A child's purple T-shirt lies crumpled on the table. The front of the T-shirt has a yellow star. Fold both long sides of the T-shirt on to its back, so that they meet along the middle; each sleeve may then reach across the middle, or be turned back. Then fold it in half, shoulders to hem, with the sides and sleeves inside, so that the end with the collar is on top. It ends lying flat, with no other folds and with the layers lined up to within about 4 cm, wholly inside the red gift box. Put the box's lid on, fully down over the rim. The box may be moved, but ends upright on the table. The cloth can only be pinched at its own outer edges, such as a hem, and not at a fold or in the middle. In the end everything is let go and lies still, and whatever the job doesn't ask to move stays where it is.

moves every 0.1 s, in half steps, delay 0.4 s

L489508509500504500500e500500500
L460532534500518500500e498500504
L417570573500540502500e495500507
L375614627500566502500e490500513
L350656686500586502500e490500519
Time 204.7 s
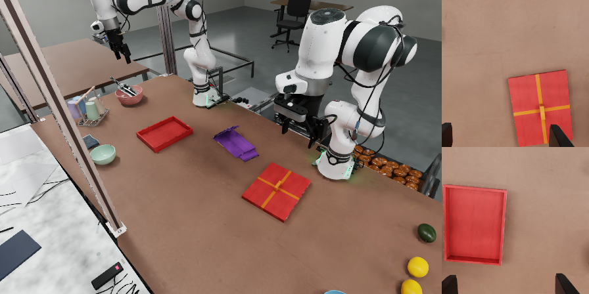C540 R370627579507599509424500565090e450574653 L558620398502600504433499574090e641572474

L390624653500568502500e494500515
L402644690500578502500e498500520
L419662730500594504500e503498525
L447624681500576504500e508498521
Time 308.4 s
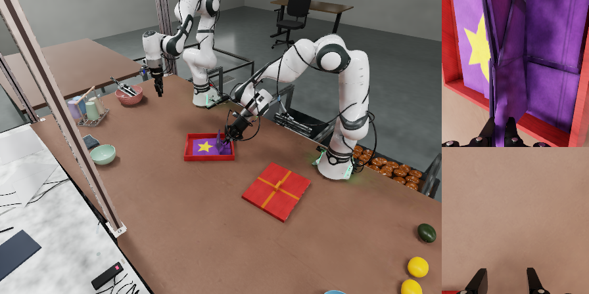C540 R407684596501600500499500600040e474574686 L505720519438575478577564501012e608584495

hold
hold
hold
L502500498500500500529
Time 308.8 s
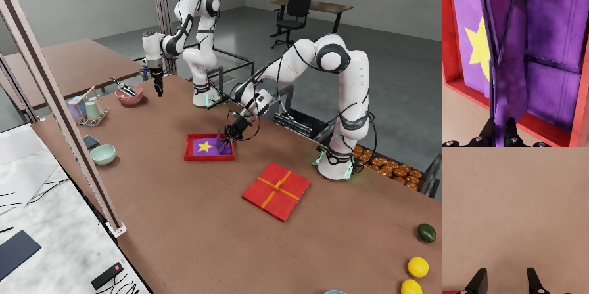C540 R407684596501600500499500600040e474574686 L505719519438575477577564501012e608584495

L502500498500500500529
L502500498500500500529
L502500498500500500517
hold
hold
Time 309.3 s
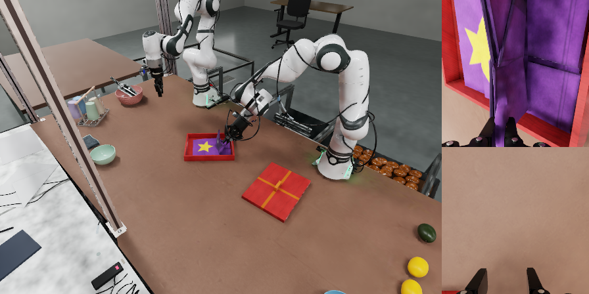C540 R407684596501600500499500600040e474574686 L505719519438575477577564500018e608584495

hold
hold
hold
hold
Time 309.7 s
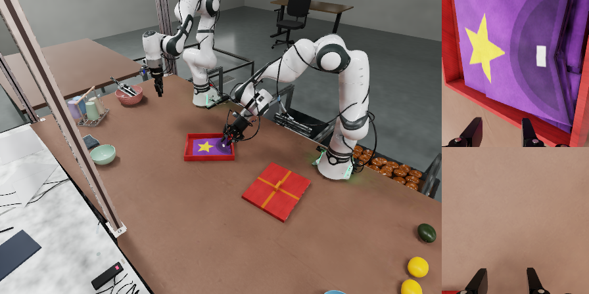C540 R407684596501600500499500600040e474574686 L505719519438575477577564501041e608584495

hold
hold
L502490500500500496500
L502480500503500494500
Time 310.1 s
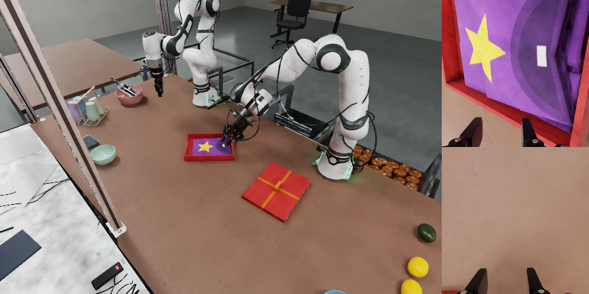C540 R407684596501600500499500600040e474574686 L505719519438575477577564501041e608584495

L504456496506496485500
L511436495511494477500
L522432482515486476500
L531434471518478482500
L547456461519468488500
L557476460519460492500
L561490457519456494500
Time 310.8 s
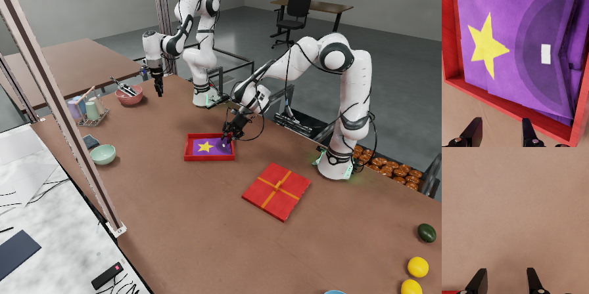C540 R407684596501600500499500600040e474574686 L505714519443579477581559505041e611582493

L561494457519452496500
L560492454519450496500
L558488454518448498500
L556486454518448498500
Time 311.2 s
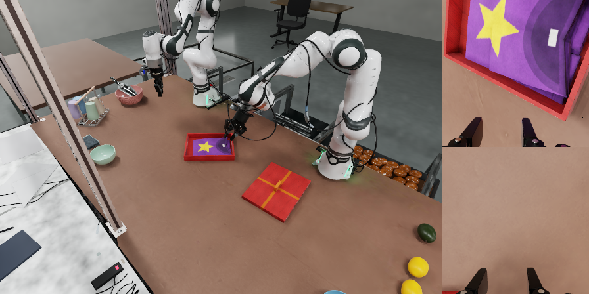C540 R407684596501600500499500600040e474574686 L510707512451584476581554524041e620577489

L556484454520446498500
L556484454520446498500
L554484452520448500500
L554484452520448500500
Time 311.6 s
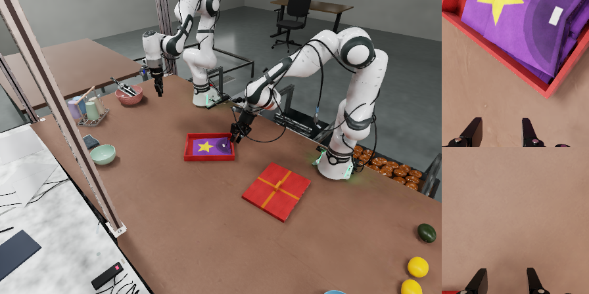C540 R407684596501600500499500600040e474574686 L519707505459587471573550547041e626575487

L554486452520448500500
L554486454520448498500
L554484454520448500500
L551484456522448500500
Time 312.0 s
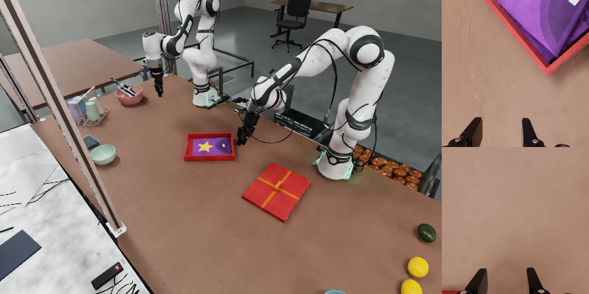C540 R407684596501600500499500600040e474574686 L527706498467589469557545568041e632573485

L551482456522446500500
L551482456522446500500
L551482457522448500500
L551482457522448500500
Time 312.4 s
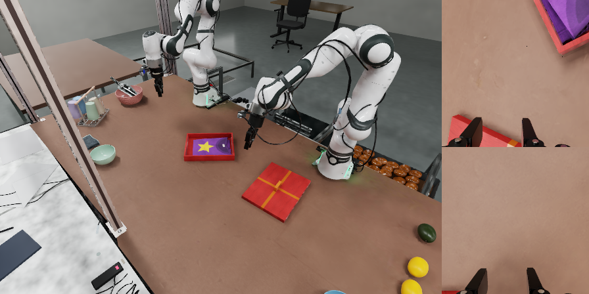C540 R407684596501600500499500600040e474574686 L536705489476592468535538586041e640572482

L551482459522448502500
L549482459522448502500
L549482461524448503500
L549482461524448503500
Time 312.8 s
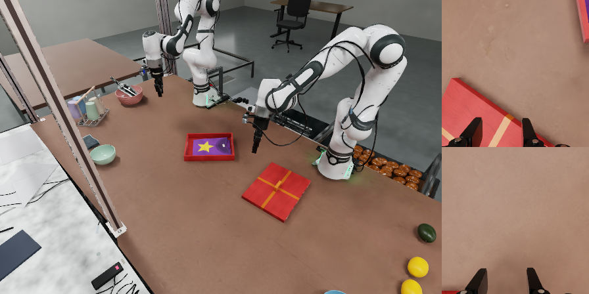C540 R407684596501600500499500600040e474574686 L543703482484594470514532594041e646571480

L549480461524448503500
L549480461524448503500
L548480463524448503500
L546480463524448503500
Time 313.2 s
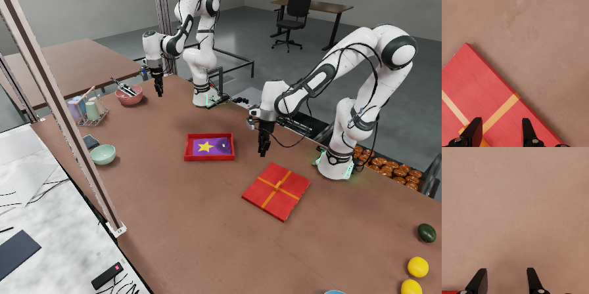C540 R407684596501600500499500600040e474574686 L552702474492597475485523596041e654572478

L546480465524448505500
L544478465524448505500
L540478468524450505500
L528480481520462504500
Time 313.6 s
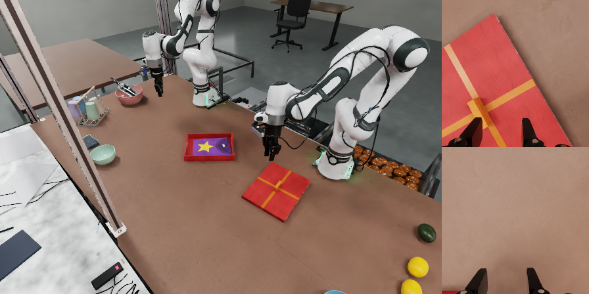C540 R407684596501600500499500600040e474574686 L559701467497598481464517592041e661572477

L522482486517468506500
L517484492515472506500
L513484493516472504500
L511484493516476504500
